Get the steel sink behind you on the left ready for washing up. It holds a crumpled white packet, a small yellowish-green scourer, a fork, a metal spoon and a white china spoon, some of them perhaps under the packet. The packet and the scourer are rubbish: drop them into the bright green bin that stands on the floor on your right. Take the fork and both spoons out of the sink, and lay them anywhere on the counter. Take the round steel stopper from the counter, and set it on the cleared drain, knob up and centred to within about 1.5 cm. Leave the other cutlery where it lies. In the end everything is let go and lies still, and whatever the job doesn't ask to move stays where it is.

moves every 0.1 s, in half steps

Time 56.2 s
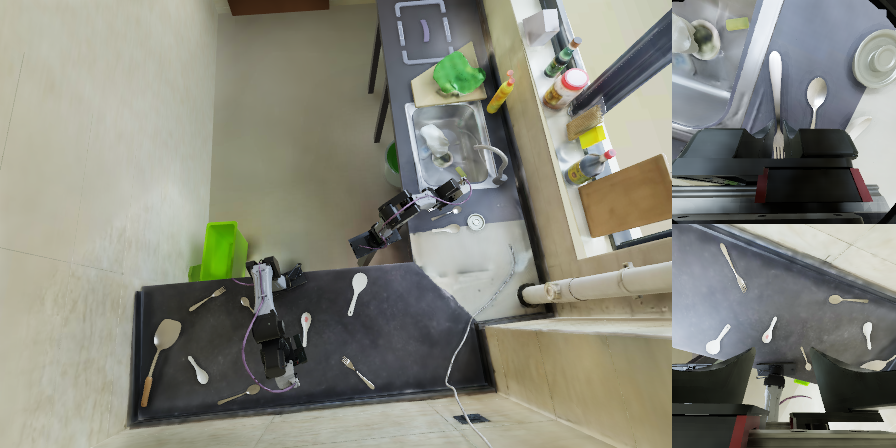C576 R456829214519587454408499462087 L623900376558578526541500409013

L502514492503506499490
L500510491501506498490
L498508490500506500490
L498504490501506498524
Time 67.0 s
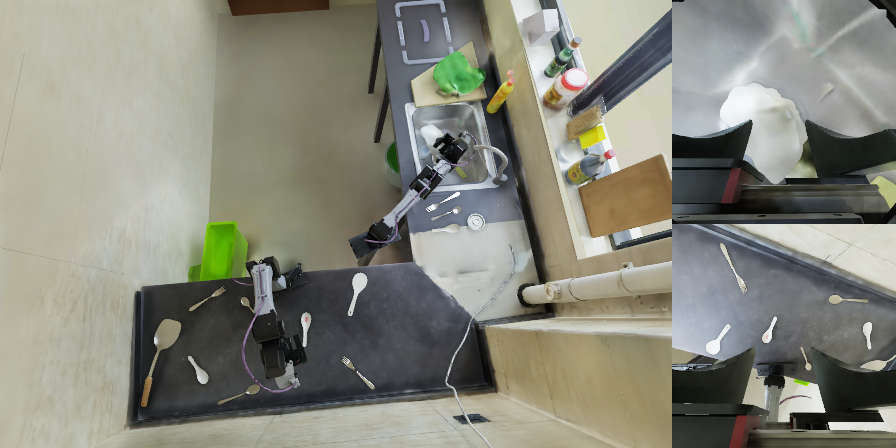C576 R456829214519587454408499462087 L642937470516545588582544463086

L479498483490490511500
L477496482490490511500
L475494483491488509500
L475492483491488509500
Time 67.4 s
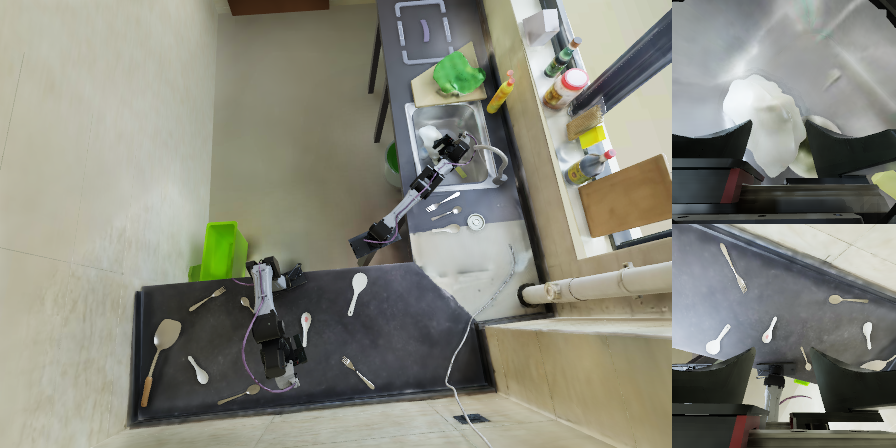C576 R456829214519587454408499462087 L639938467508551585580548463086

L477490484491488509500
L477488484491490509500
L478484487494490508500
L478482487494490508500
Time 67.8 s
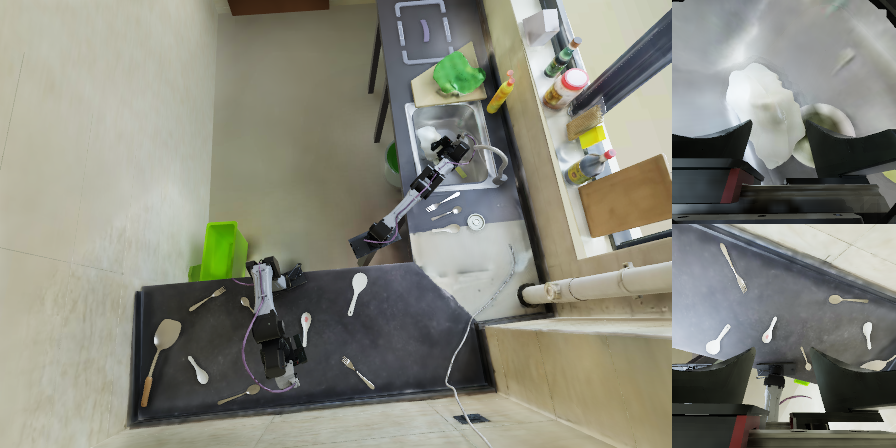C576 R456829214519587454408499462087 L635940464501557582577552463086

L472478484496492509500
L469474485499494511500
L461472483503498512500
L456466485506500514500
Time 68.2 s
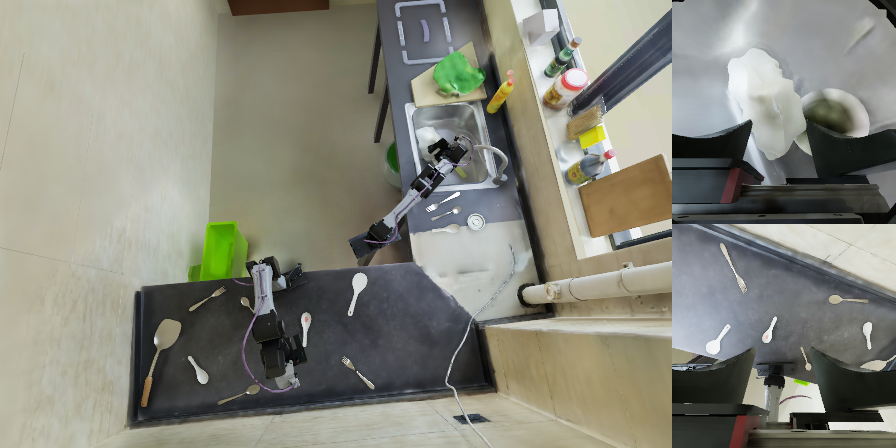C576 R456829214519587454408499462087 L630941461496559580575555463086

L454462489508504515500
L454462493507506517500
L477454502508506515500
L501444512510506516500
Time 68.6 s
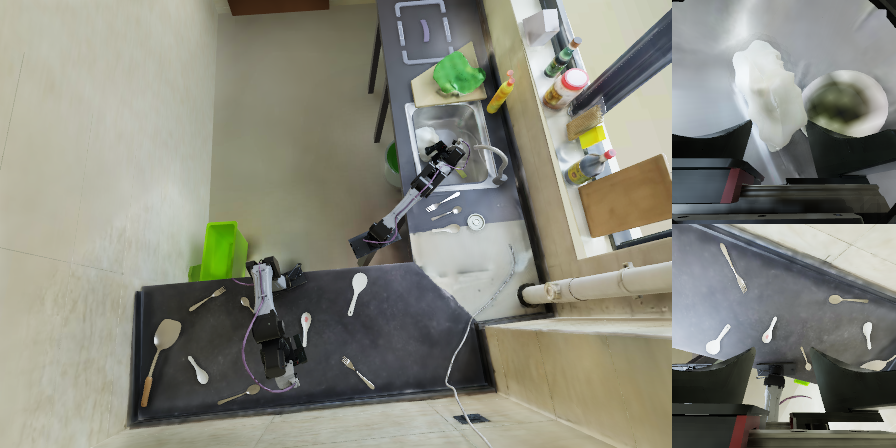C576 R456829214519587454408499462087 L626941458495558582570560461086

L519434520515506514500
L531424528518506513500
L541422529521506512500
L541432526520506514500
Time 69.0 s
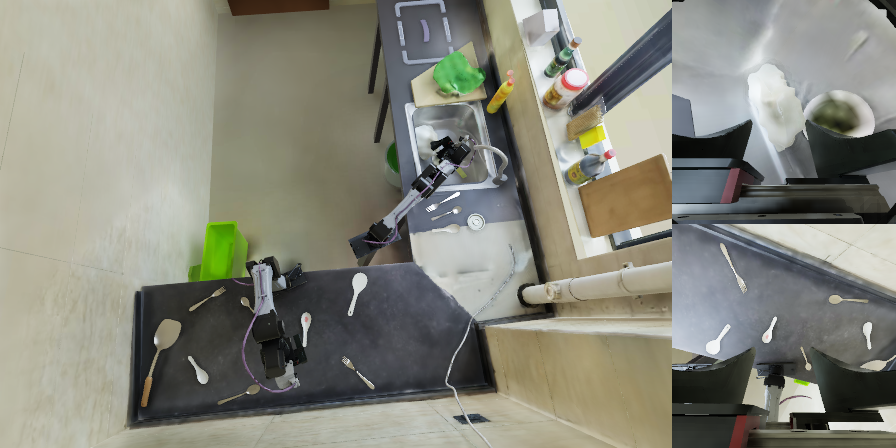C576 R456829214519587454408499462087 L632930463497550586566566464086

L527458518512504517500
L520482510505502518500
L506506501500502513500
L498514499500500509500
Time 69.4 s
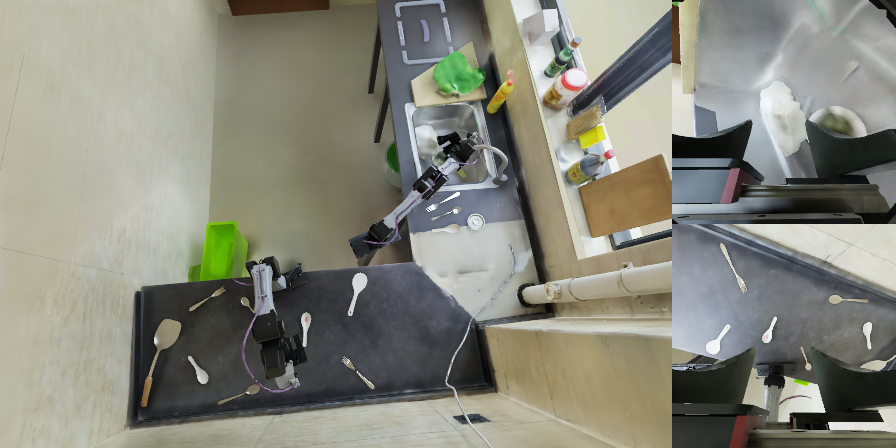C576 R456829214519587454408499462087 L637924465496547588562570466086

L493516496498500508500
L493516496499500506500
L493518496
L494518495
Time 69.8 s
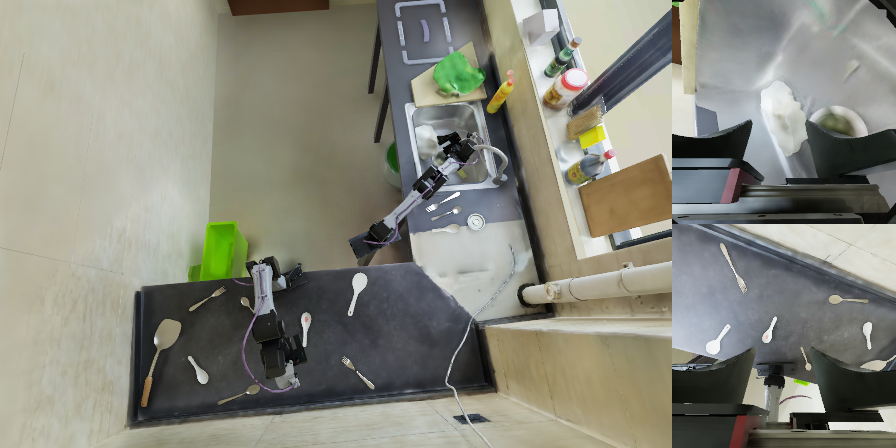C576 R456829214519587454408499462087 L637924465496547588561571465086

L494518495
L495514496
L497508496
L499506497
